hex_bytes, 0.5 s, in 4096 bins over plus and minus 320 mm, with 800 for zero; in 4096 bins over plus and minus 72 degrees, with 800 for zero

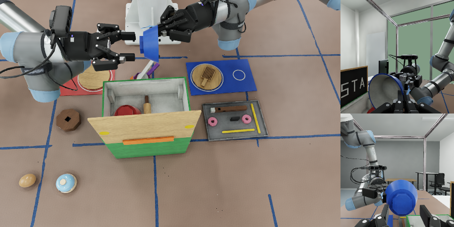R -79 464 405, 100 0 4, 4 0 -100, 66. L -21 461 455, -89 0 -46, -46 0 89, 4. Camera 810, 4 91 41, 100 -4 0

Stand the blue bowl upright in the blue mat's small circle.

80064B6A16148008049B87367E35CA8915EB931FFF
